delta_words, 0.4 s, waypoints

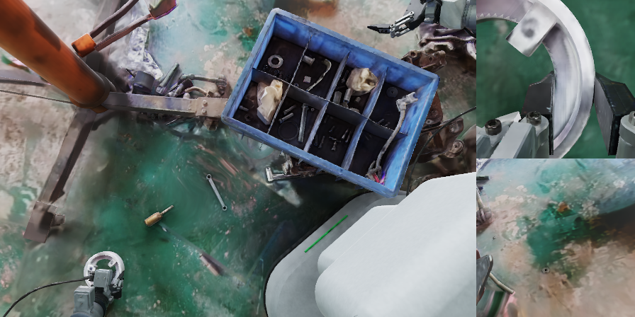R 361 751 514, -71 59 39, 50 3 86, 101. L -384 1064 -199, 1 94 35, 100 1 -5, 23. Camera 1120, 0 99 16, 100 0 0

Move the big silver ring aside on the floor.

L left 2 down 37 near 4 ccw 1 open 27
